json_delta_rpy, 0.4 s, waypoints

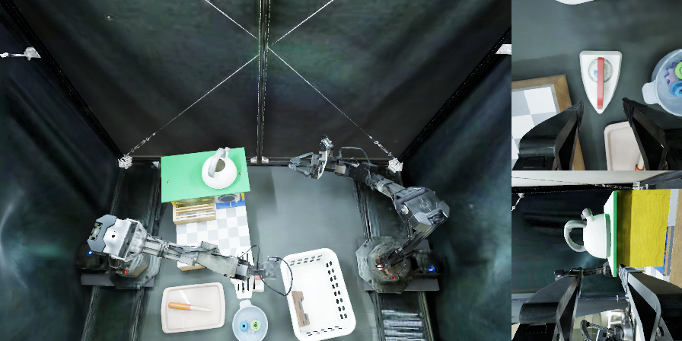R 307 -116 244, 13 99 1, 0 1 -100, 36. L -65 30 147, 3 -25 -97, -100 -5 -2, 40. Camera -218 11 1244, 44 0 -90, 2 -100 0

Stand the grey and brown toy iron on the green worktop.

{"right": {"position": {"x": 0.0, "y": -0.1, "z": 0.2}}, "left": {"position": {"x": 1.6, "y": 4.2, "z": -36.3}, "rotation": {"roll": 1.8, "pitch": 1.0, "yaw": -2.9}, "grip": 0.65}}
